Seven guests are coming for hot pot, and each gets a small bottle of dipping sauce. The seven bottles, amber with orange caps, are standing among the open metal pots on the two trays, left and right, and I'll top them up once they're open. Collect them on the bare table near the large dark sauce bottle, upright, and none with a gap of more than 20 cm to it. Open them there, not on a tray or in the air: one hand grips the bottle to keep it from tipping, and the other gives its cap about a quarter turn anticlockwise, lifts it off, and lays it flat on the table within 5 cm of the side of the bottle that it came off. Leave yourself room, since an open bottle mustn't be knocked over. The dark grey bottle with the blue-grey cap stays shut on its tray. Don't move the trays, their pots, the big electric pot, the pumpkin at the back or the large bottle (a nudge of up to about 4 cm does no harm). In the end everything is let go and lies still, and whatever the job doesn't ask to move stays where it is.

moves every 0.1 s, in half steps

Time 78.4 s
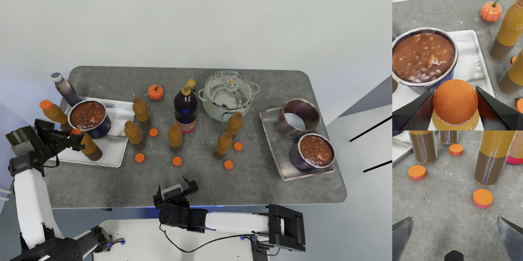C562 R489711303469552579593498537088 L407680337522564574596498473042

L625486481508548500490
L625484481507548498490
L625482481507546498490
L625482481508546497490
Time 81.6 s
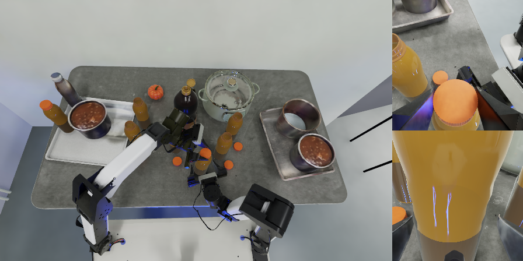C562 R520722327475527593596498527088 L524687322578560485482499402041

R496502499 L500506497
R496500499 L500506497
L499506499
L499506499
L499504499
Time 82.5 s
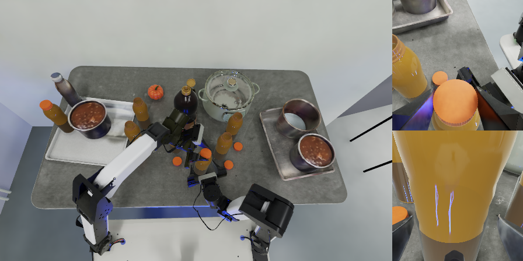C562 R520722327474527593596498527081 L524687322578560485482499402041

R497500500500500500460 L496500499
R496500499500500500460 L496500499
R499500499501502499460 L496500499
R500500500500502500460 L494500500
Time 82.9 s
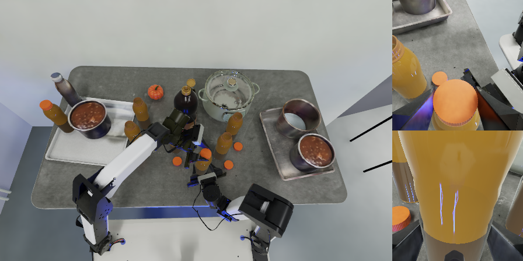C562 R519722327473527592596499528059 L524687322578560484481499402041

R499500499500502500460 L496500502
R499502499 L496500502499484501490
R500506500 L496500504499468501490
R500504500 L498500509497444503490
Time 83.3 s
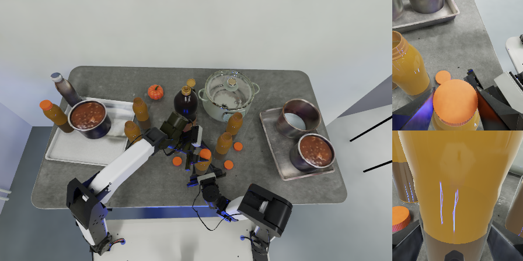C562 R519722327474527593596498527059 L523687322580560495493501400041

L498500511497428503490
R500504500 L498500514496418502490
R500504500 L496498513496416499490
R500504500 L494498513494416497490
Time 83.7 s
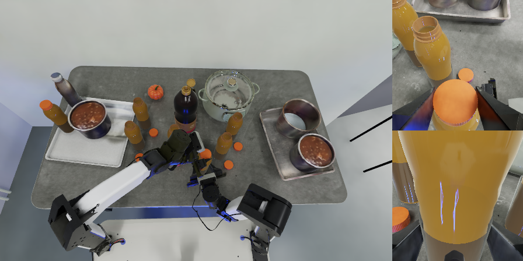C562 R519722327474526593596498527059 L524687323572561534541502409041

R500504500 L492498512494418497490
R500504500 L491500510496418496490
R500504500 L488500508496418496490
L489500506496418496490
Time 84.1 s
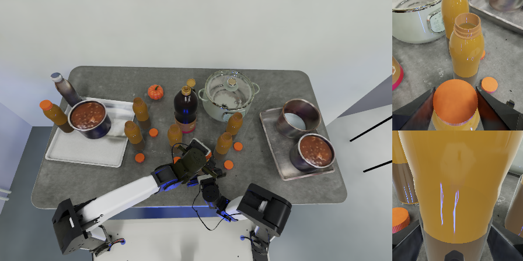C562 R519722327475526593596499526059 L523687324545561565581503441042

L488500505497418494490
L487494502497432494490
L489488501497444494490
L493468499497468494490
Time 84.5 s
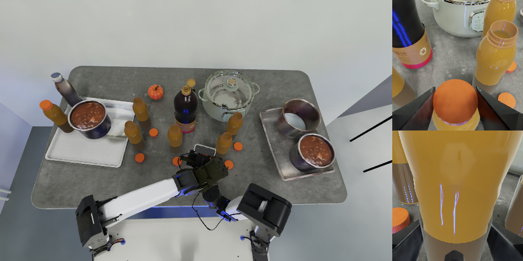C562 R519722327475526593596499527059 L522687325515561577597504478042

L494450497500486494490
L499456499500496494490
L499476499
L500484503501498493490
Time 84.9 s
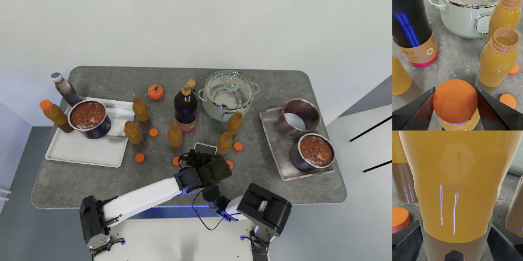C562 R519722327474526593596499527059 L521683324512563577598505481042

L503484506502498491490
L504484504502498491490
L504484504502498491490
L503486506501498493490
L502486504
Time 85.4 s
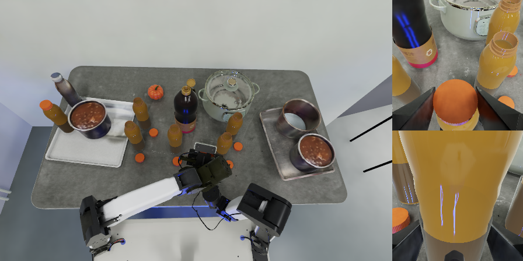C562 R519722327475526593596499527059 L521682324513562577598503481042

L501492501
L501496499
hold
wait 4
R501500499500500500530
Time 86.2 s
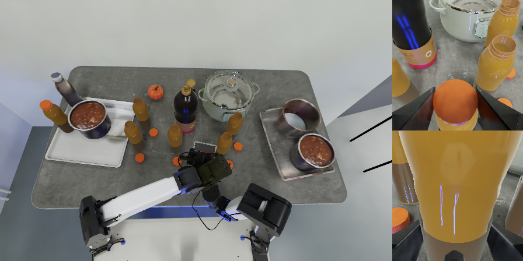C562 R519723327474527593596499527062 L521681324514562578598501482042

R501500499500500500530
R500498500501500499524
R495484506506500505506
R503480484504502504500
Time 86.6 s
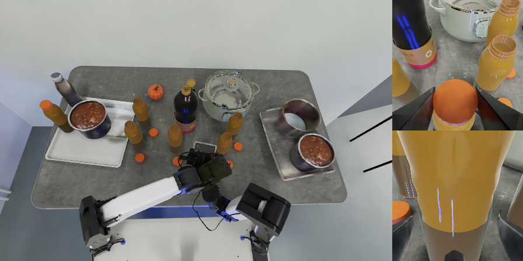C562 R519724326473528592596499528088 L521681324514562578598501482042

R512480463
R523482435
R531484418
R539490441494504497500
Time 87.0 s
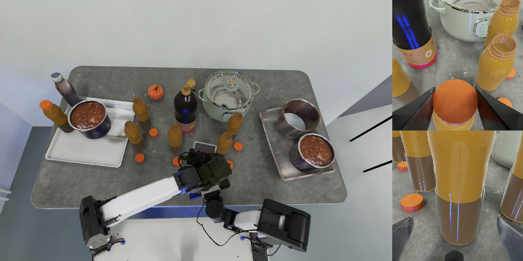C562 R522719313472527592596500529088 L521681324514562577598501482042

R548498471488504495500
R556504491480504490500
R561510501471502487500
R569514501465500485500
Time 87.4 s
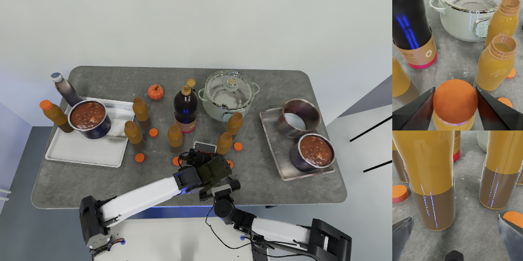C562 R533718312475540588596501527088 L521681324514562577598501482042

R572512495462498485500
R560510490468498488500 L499496483500506500490
R549510488474496487500 L495490466500510500490
R526506492485496492500 L491490441500518500490
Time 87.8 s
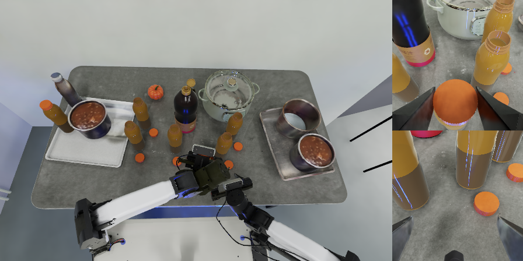C562 R544720310478557579596500527088 L520680320517562577597501478042

R508500497494496497500 L489496426501524501490
R500494500 L489528434501526501490
R497492503 L489554452501526499490
R499490504 L484592470500524500490
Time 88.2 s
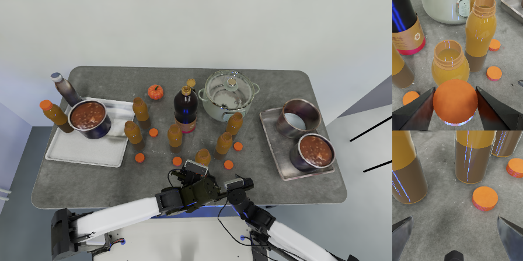C562 R545720310478559578596499528088 L516687308528562573593501463042

R499490504 L482610475501526499490
R500494503 L479618478503528497490
R499496501 L476614481504528496490
L488602508504528493490
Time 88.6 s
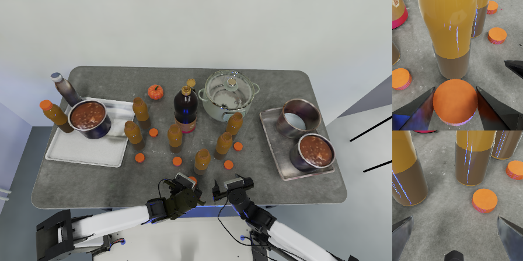C562 R545720310477558578596499528088 L510709303538564567586502450042

L499592531504528493490
L508580542505524494490
L513576539504520496490
L513558525504514496490
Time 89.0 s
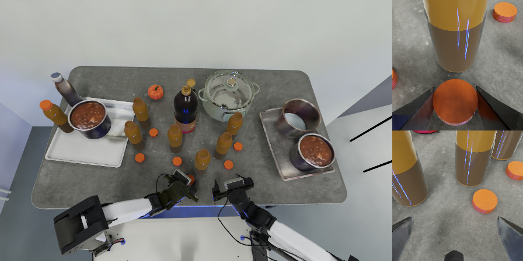C562 R545720310477558578596499528088 L509728309548563561579500438042

L508544510503508497490
L506526503
L501520501
L501510501
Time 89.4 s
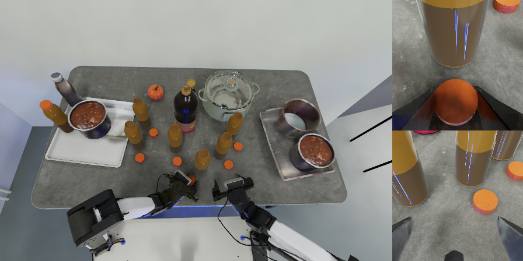C562 R545719310477558578596500528088 L510734310550562560577499436042

L499506501
L499502501503502500522
L497502500501502501522
L497504500501500501518
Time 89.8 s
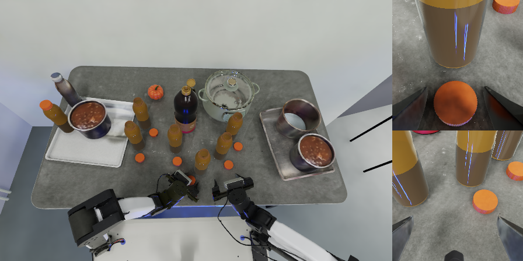C562 R545719310477558578596500528088 L511734311551561560577500436059

L497506500
L488488489
L481470480
L465448474
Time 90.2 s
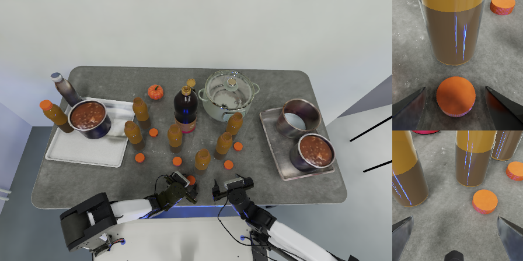C562 R545719310477558578596499528088 L508730308551561560576500435061

L449442470499496501500
L418444496497490503500
L393454520497484503500
L376464542496482504508
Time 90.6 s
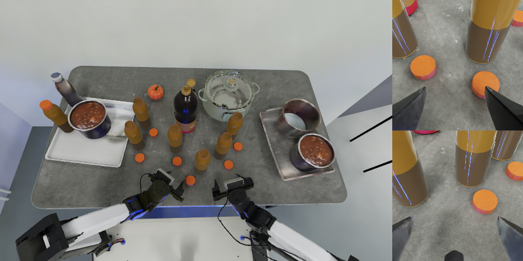C562 R545719310477558578596499528088 L491719310546560565582499442063

L375470549496484504508
L375472552496484504505
L378472552497484503500
L379466550497486503500
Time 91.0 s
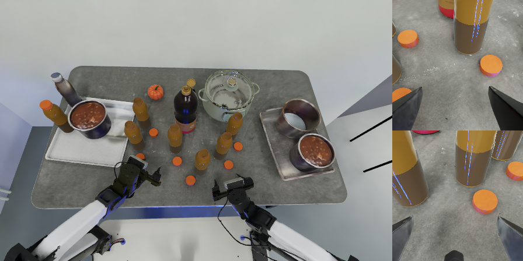C562 R545719310477558578596499528088 L466713322535562570589500455069

L381460549499486501500
L382458547500486500500
L381458546500486500500
L381456546500486500500
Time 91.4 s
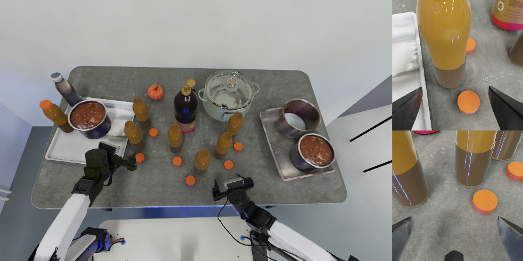C562 R545719310477558578596499528088 L440704332525562574595500468069

L382456544497486500500
L382456544499486499500
L382456544500486500500
L381456546500486500500
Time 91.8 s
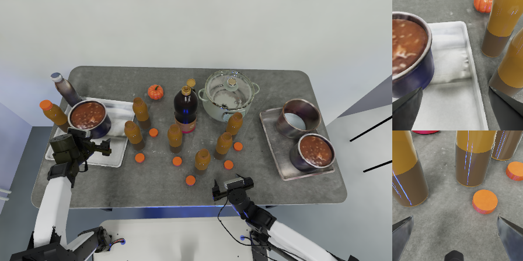C562 R545719310477558578596499528088 L419697341516563576598500480069

L381454546500486500500
L379456545501486499500
L379456545501486499500
L379458545500486497500
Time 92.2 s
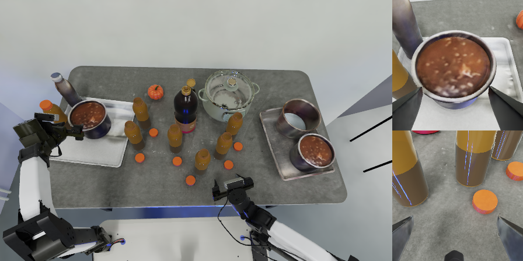C562 R545719310477558578596499528088 L390687352505562578600500493069

L380458543500486497500
L389462540500488497500
L397466537500488497500
L428476526500492497500
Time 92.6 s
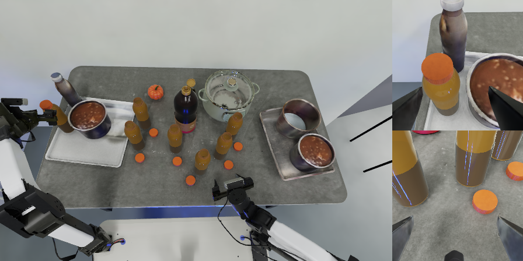C562 R545719310477558578596499528088 L369680360498561579600500503069

L451484518500494497500
L481492510
L497500503
hold
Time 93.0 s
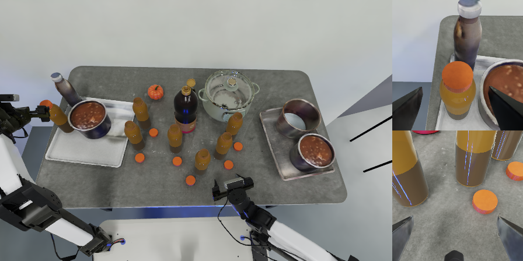C562 R545719310477558578596499528088 L362678362495562579600500506069

hold
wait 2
L502510513500500497495
L501518525500500497495
L499526540
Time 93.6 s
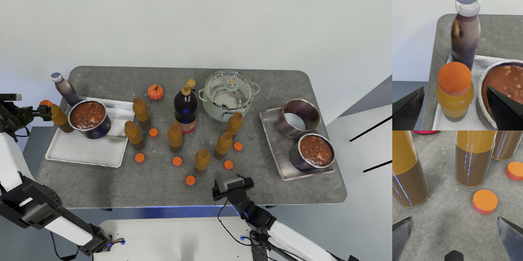C562 R545719310477558578596499528088 L363681365497562578600498505065

L497528545
L495524539
L494518530
L494508522
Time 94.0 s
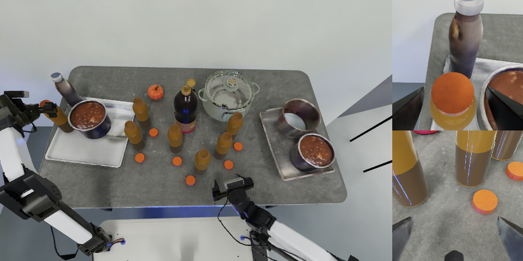C562 R545719310477558578596499528088 L363686371498562578600498505065

L495504517
L496502510
L495500506
L494498503
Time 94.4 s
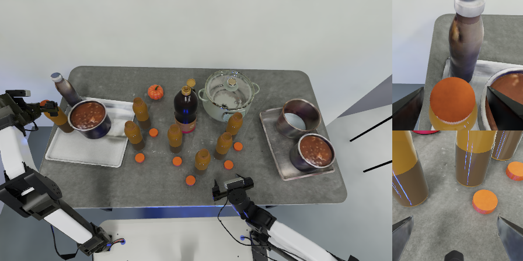C562 R545719310477558578596499528088 L363687372497562578600498505065

L496498502
L496498502
L496498502
L497498503
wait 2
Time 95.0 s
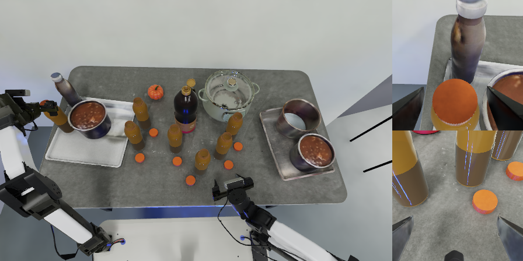C562 R545719310477558578596499528088 L363687373496562579600499505065

hold
hold
L500500500500500500460
L500500500500500500460
L500500500500500500460
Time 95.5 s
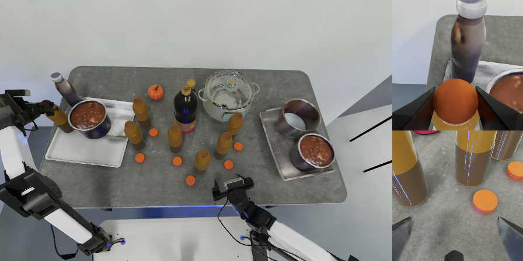C562 R545719310477558578596499528088 L363687373496562579600499506041

L500500500500500500461
L500500500500500500461
L500500500500500500461
L500482500
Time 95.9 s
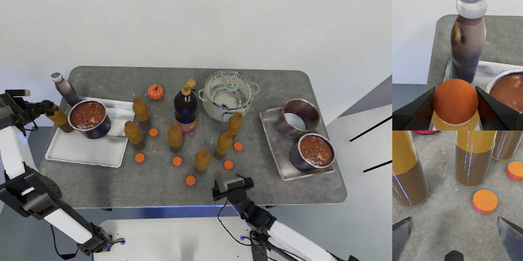C562 R545719310477558578596499528088 L363687373496562578600499506041

L500464500
L498432485501504501490
L494402473506508503490
L499390445507520501490
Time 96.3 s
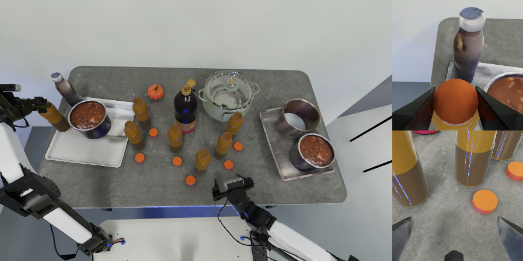C562 R545719310477558578596499528088 L361678370497564577600498505041

L507394420504528501490
L536416412501536499490
L561428417503540500490
L597442434504544498490
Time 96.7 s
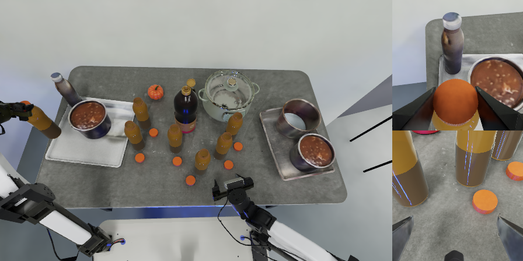C562 R545719310477558578596499528088 L365663354512564576599498486041

L620446444507546498490
L635454457510548498490
L640466464508546497490
R487500499503498500500 L640476470508544497490
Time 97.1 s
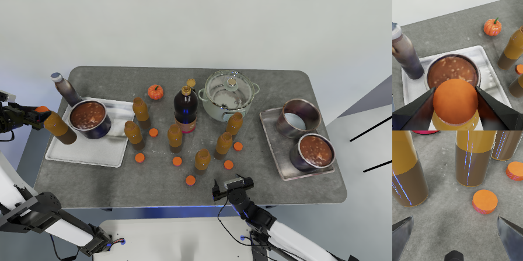C562 R544719310477558578596499529088 L388657346532564570592498461041

R474500499 L639480471508542497490
R450498498509494502500 L639482471508542497490
R433496496512492505500 L639486469508542497490
R413492492515490508500 L635492463507542495490
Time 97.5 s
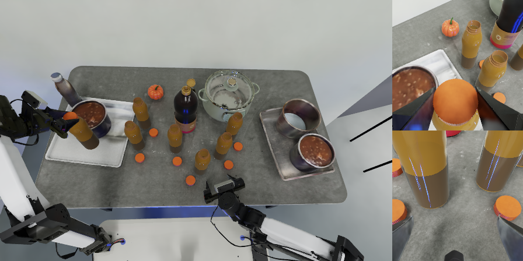C562 R533720309472555579594497535088 L412658341548564560579498439041

R402490487518490510500 L633496463508542494490
R394490480519490512500 L630502461507542493490
R394490477521490513500 L628506462508542494490
R399488490519490515500 L627510464508542494490
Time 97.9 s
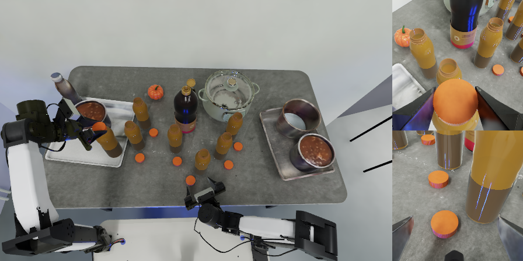C562 R513720305463544582590497542088 L436662334562564545561497421041

R404488502519490515500 L624514467508542494490
R400486515522486514500 L622520470508542494490
R399486522523484513500 L619526473507542493490
R403486521521484513500 L613534476507538493490
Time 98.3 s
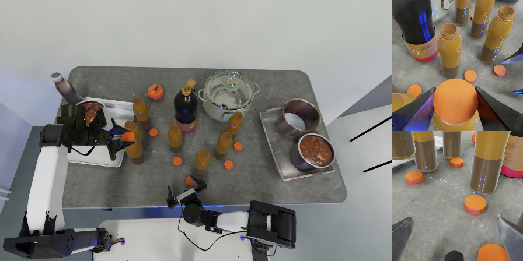C562 R496719307455532583588498548088 L456669329571564529540497408041

R407490516519486512500 L608542479505536494490
R425502529515490508500 L586550486505528494490
R440508546509494502500 L565556491505522494490
R449514562 L535548497504512493490
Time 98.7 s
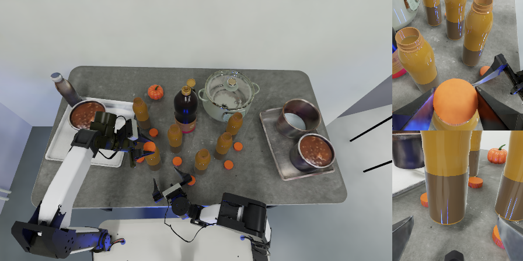C562 R479718316449520584585499552088 L473683326576563514521497402041

R451522569 L517534499504506493490
R461526559 L506516500505502494490
R470524545498496496500 L507506498504502493490
R477522528498496496500 L506500497503502494490
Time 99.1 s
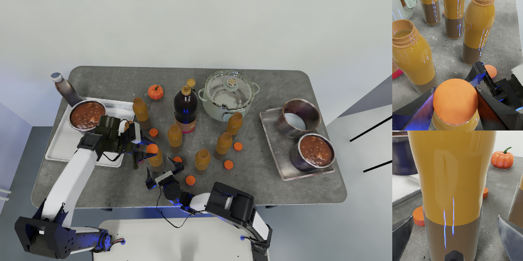C562 R472720326449519584585500552088 L474688326577562515520498402041

R483520522498496496500 L503498497
R489518515498496496500 L501498496
R493516510498498496500 L501498496
R497516503498498493500 L501498496
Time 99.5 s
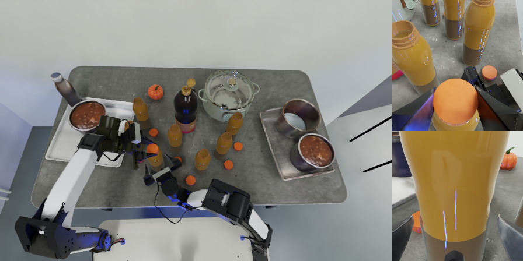C562 R469721330449518584585500552088 L474688326578561515520499402041

R500516500498498493500 L501498496
R503514500 L501498496
R503512500 L501498496
R501512499 L501500496
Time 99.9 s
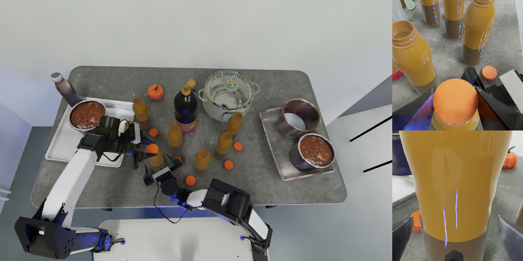C562 R469721330449519584585499552088 L474688326578561515520499402041

R501512499 L501500496
R501510499
R501508499
R500504500
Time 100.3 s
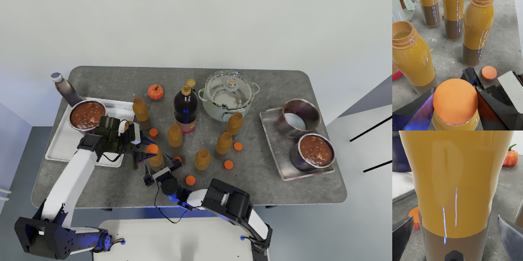C562 R469722330449520583585498553088 L474688326578561515519499402041

hold
hold
hold
R500500500500500500460 L499500499
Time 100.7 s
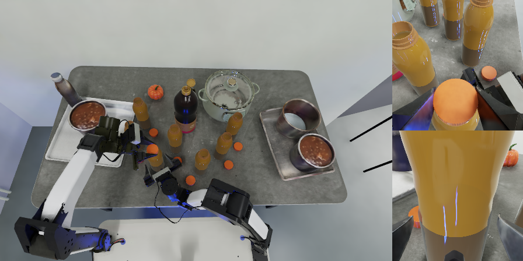C562 R469723330448521583585498553081 L474688326578561515519499402041

R500500500500500500460
R500500500500500500460
R500500500500500500460
R500500500500500500460
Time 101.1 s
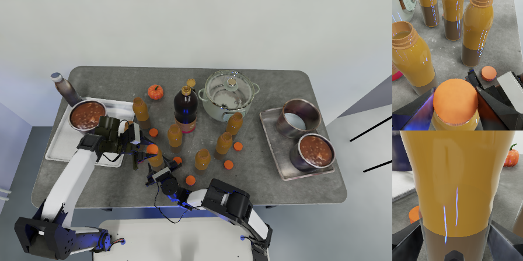C562 R469723330448521583585498553059 L474688326578560515519499402041

R500500500500500500460
R500502500 L499500501500484500490
R500506500 L499498504500470500490
R500504500 L498500509499446501490
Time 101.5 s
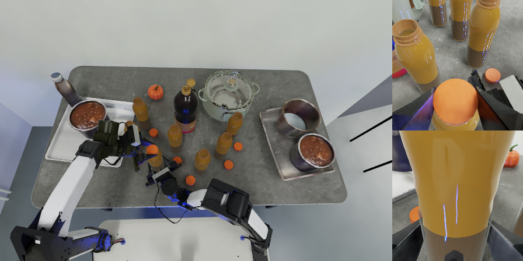C562 R469722330448520583584497554059 L474687325576560525531500405041

R501504501 L496500513499428501490
R501504501 L492500515497418500490
R501506501 L490500518496416499490
R501506501 L488500516497414497490
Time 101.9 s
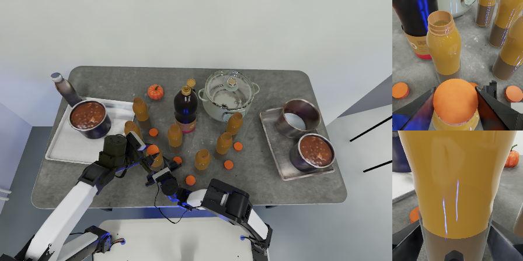C562 R469722330448520583585499553059 L474687326556561556570502429041

R501506501 L487500515497414497490
R501506501 L482500511497412494490
R501506499 L483500509498412496490
R501506499 L482500508500412497490
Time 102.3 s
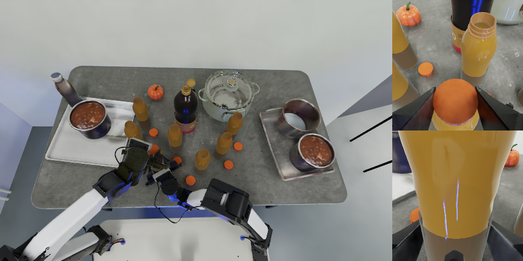C562 R469722330448520583585500553059 L473687327520562576596502473041

R501506499 L482500505503414497490
R501504499 L482494502503426497490
R501504499 L486486501503440497490
R501504499 L489468501503464497490
